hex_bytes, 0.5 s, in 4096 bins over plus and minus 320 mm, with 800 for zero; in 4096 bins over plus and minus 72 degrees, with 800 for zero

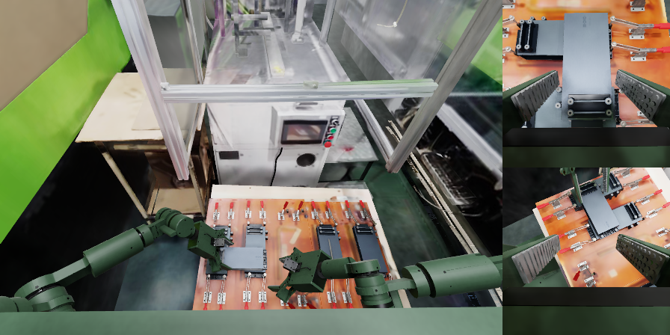R 81 799 248, -45 87 22, 44 0 90, 84. L -78 915 349, 50 87 -1, -1 0 -100, 85. Base. Camera 984, 0 75 66, 100 0 0

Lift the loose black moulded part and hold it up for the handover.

80080080080080080000A7FF801862800800800000800800800
